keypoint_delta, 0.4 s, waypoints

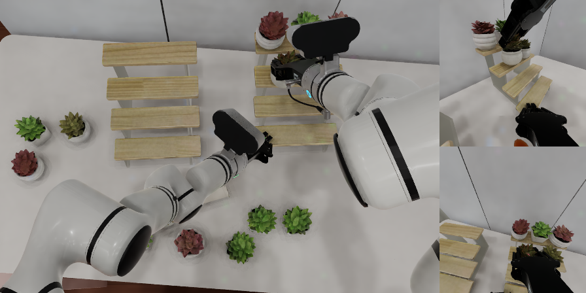R 149 644 407, -17 71 69, 97 0 23, 42. L 119 795 304, 53 64 55, 72 0 -70, 6. Camera 850, 2 94 34, 100 -2 0

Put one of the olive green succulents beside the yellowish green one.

R502513513541500510459499490 L498505496501504494494504500
